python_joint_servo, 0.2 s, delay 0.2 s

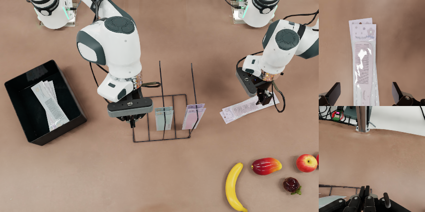R joints 29 31 13 -82 -31 130 45, 648 -69 282, 44 0 -90, 17 -98 9, 6. L joints -6 7 -7 -146 13 159 45, 471 423 92, 12 3 -99, -93 -34 -12, 89. Camera 864 28 1052, -34 -1 -94, 0 100 -1
right.servo_j([0.504, 0.541, 0.221, -1.437, -0.533, 2.275, 0.778])
right.gripper.move(0.006)
left.servo_j([-0.108, 0.115, -0.115, -2.554, 0.227, 2.778, 0.788])
left.gripper.move(0.089)

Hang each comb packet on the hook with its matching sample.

right.servo_j([0.502, 0.546, 0.226, -1.432, -0.524, 2.265, 0.770])
right.gripper.move(0.000)
left.servo_j([-0.025, 0.360, -0.146, -2.382, 0.158, 2.741, 0.950])
left.gripper.move(0.090)
